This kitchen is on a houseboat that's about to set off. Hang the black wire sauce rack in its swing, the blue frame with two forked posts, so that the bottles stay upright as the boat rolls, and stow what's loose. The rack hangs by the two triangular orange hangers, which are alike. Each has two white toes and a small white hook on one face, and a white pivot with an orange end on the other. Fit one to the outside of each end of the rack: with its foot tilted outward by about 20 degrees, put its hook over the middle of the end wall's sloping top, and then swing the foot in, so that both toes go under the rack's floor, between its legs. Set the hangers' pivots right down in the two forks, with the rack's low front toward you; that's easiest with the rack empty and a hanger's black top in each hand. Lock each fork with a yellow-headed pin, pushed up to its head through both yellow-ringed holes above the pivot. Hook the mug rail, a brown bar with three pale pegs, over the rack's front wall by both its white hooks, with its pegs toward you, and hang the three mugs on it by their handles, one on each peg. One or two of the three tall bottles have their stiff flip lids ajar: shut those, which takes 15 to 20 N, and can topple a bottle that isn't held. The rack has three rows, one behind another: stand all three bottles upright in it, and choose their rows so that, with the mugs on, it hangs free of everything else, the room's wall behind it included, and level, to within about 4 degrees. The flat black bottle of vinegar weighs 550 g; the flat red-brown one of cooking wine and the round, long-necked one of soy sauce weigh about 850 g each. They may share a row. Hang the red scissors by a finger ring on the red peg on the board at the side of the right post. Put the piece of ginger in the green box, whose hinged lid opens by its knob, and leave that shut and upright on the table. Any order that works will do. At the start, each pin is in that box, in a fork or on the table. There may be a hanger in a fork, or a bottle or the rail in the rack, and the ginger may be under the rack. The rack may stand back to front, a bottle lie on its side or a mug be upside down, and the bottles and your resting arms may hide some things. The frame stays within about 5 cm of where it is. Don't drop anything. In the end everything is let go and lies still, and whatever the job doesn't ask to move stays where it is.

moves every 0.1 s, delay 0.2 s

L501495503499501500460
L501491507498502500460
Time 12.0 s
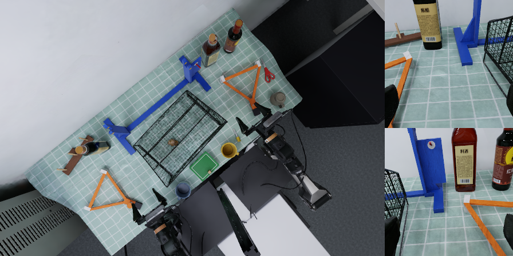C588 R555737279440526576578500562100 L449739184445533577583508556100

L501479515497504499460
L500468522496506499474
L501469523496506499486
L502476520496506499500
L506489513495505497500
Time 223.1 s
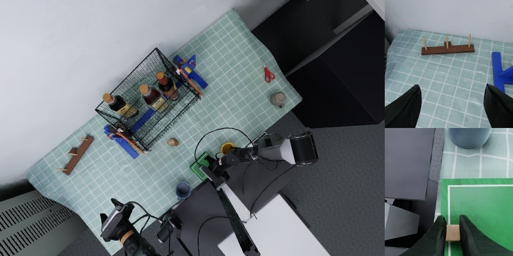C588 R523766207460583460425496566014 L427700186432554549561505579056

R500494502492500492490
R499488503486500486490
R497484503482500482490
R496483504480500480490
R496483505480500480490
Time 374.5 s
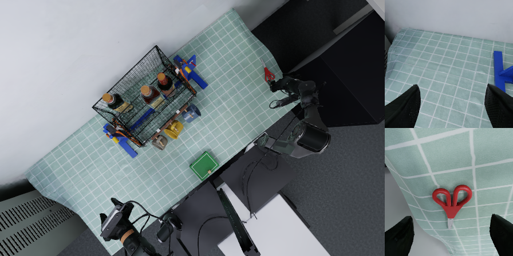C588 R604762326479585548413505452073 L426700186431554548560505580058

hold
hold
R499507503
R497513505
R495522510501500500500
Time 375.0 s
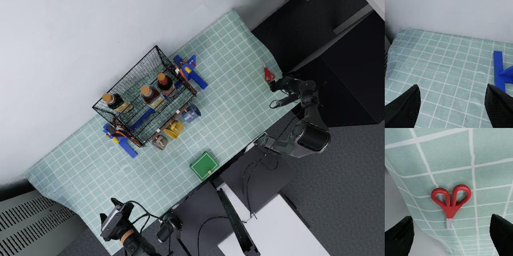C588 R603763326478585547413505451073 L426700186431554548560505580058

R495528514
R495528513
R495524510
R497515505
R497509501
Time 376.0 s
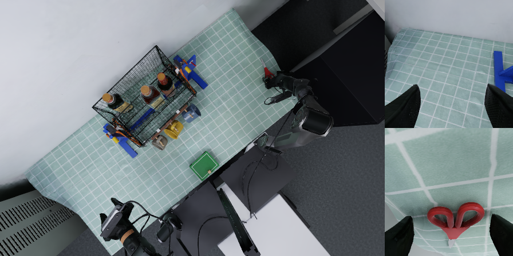C588 R601773332477584548413504451060 L426700186431554548560505580058

R500502498499500499460
R499502497499500500460
R499502497499499500460
R499502497
R499502498
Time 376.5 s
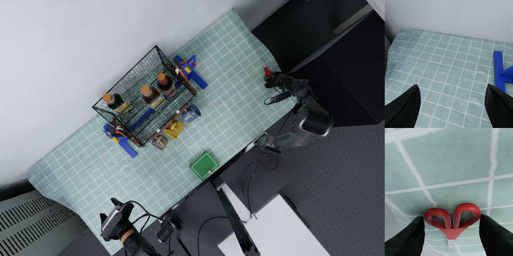C588 R601773332477584549413505451052 L426700186431554548560505580058

R500501498
R500501498
R499490498
R499479498
R500471499
R499466503
R500472506
R501480507503501501490
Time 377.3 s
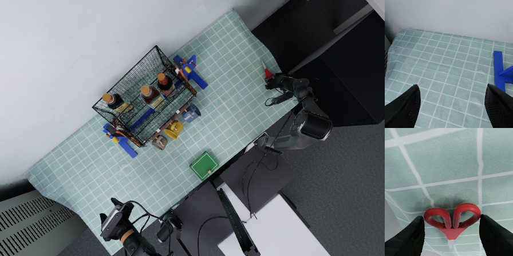C588 R601770330478586546414505450052 L426700186431554548560505580058

R501486508503501501490
R501488508503501501490
R501488508503501501490
R501488508503501501490
R501490507
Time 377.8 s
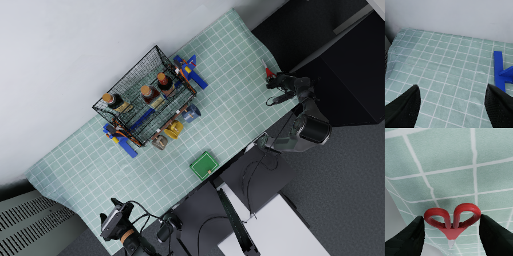C588 R601767330478586546413504450052 L426700186431554548560505580058

R500494504
R500497502
hold
hold
hold
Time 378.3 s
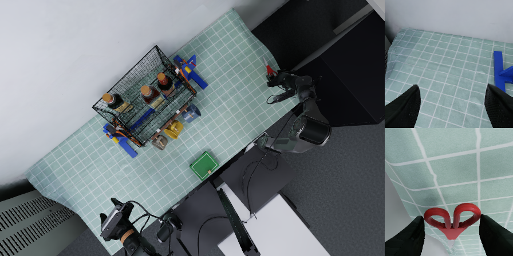C588 R601764332477585548413505451052 L426700186431554548560505580058

hold
R498500500501495496490
R496500499502491493490
R492498499504480485490
R488497499506472478490
R486496499507466473490
R486496500508463471490
R485493502510462471490
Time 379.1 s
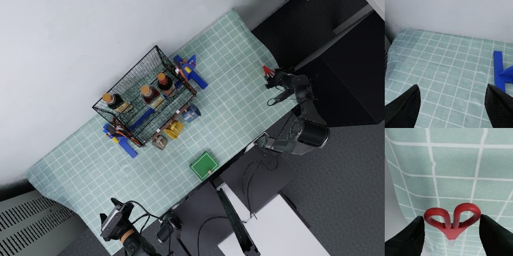C588 R595762332480586547432522430052 L426700186431554548560505580058

R484491503511462471490
R482489505512462471490
R480487506513462471490
R478484507515461472490
R475483507515461472490
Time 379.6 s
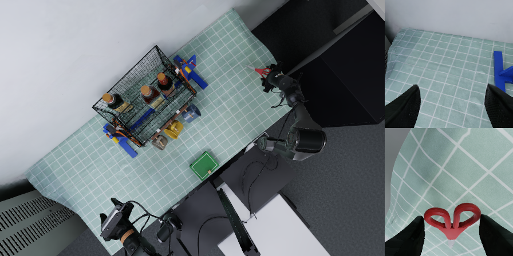C588 R585757333487586550489549413052 L426700186431554548560505580058

R472481507517461473490
R470479507517461473490
R466478508519461474490
R464479509520461475490
R460481510521461475490
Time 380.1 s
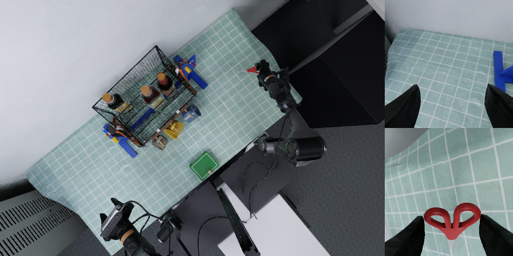C588 R573750334487580559546558432052 L426700186431554548560505580058

R457482512522461476490
R453483511523462476490
R450484509524462476490
R447485505525462477490
R445484503526463477490
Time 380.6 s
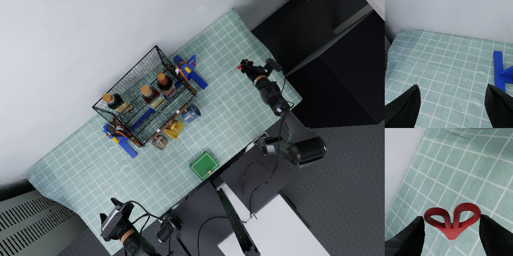C588 R556743336476568569587547484052 L426700186431554548560505580058

R444483498528465479490
R443483495529465480490
R442481490530466481490
R441482485531466481490
R441481479532467483490
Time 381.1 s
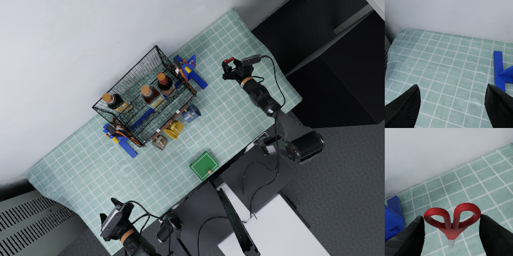C588 R532738333454552572587511547052 L426700186431554548560505580058

R442480476533468485490
R454484479527475489490
R466488483521481492490
R481493491513489496490
R489495496507494499490
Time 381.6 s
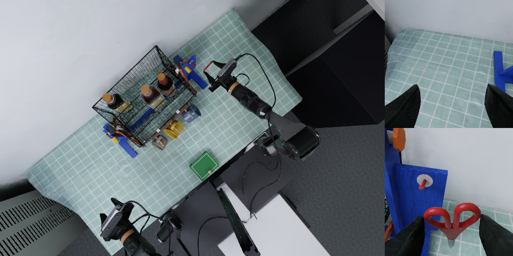C588 R515734325436539567562475574052 L426700186431554548560505580058

R494497499504497500490
R495497500503498501490
R496497500502499501490
R496497500
R497497500
